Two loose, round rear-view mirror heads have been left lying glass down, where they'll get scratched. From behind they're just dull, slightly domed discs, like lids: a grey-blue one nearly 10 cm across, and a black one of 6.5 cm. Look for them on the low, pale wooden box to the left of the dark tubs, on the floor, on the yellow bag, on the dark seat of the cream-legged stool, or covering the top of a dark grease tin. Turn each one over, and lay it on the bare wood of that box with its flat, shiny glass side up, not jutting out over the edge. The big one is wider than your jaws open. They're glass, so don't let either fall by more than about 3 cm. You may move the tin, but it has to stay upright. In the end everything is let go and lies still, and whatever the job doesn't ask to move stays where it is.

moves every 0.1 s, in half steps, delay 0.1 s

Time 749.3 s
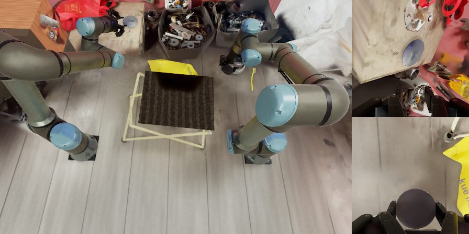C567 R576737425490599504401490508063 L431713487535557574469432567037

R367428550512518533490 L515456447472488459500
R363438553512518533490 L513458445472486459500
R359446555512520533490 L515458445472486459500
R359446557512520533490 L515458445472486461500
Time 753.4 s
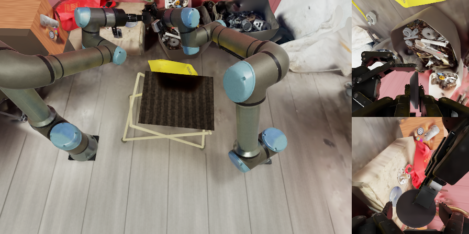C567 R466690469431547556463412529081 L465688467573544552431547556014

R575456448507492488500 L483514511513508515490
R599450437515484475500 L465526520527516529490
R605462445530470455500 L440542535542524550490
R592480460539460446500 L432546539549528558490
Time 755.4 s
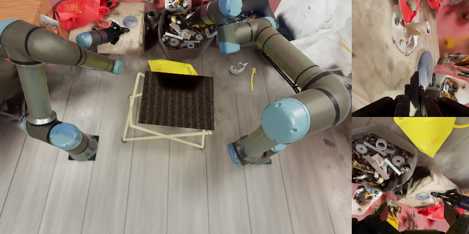C567 R516678448455571555422500437088 L423739496542550576524413544014

hold
hold
hold
L500498498500500500514
L500498498500500500510
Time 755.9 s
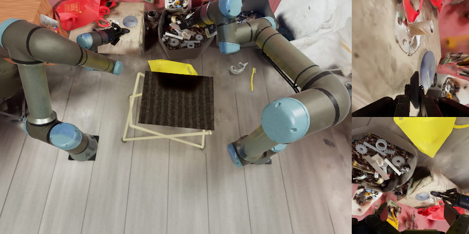C567 R516678448455571555422500437088 L423739496542550576524413544014

L494498490500500500510
L491500482
L483500471
L480500465
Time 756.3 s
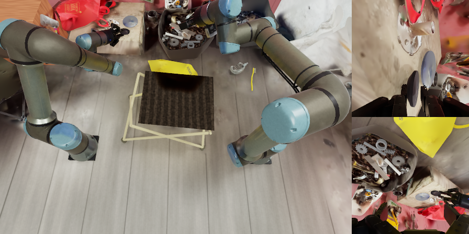C567 R516678448455571555422500437088 L422739494542550576524413544024

L474476455
L471452446
L467424438500500500540
L463414436500500500540
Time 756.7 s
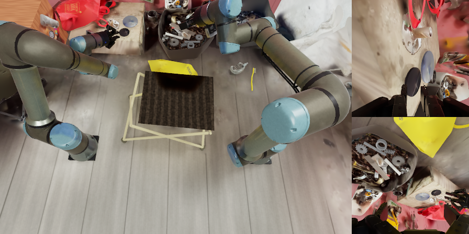C567 R516678448455571555422500437088 L417734485542550576524413544024

L463402434500500500540
L463400436500500500540
L471416446500500500537
L476434457500500500524
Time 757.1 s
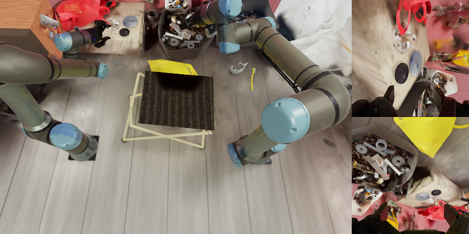C567 R516678448455571555422500437088 L411716474542550576524413543070

L487468477500500500511
L494488490
hold
hold
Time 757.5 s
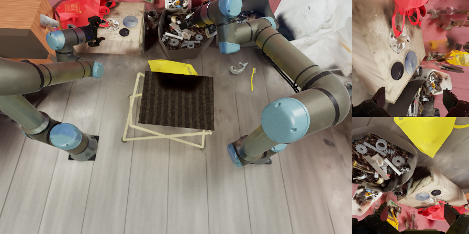C567 R516678448455571555422500437088 L408710470542549576524413543088

hold
hold
hold
hold
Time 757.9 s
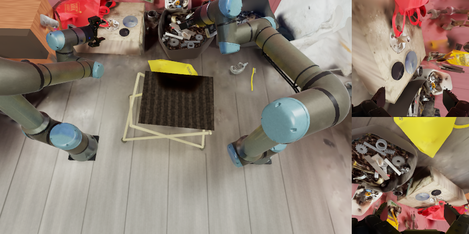C567 R516678448455571555422500437088 L408710470542550576524413543088

hold
hold
hold
hold
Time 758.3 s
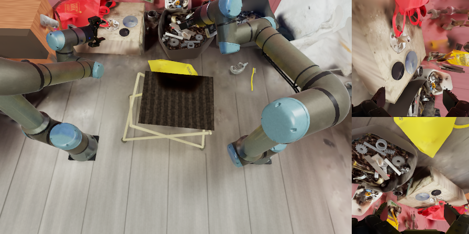C567 R516678448455571555422500437088 L408710470542550576524413543088

hold
hold
hold
hold
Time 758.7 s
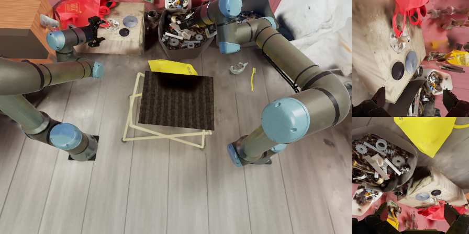C567 R516678448455571555422500437088 L408710470542550576524413543088

done
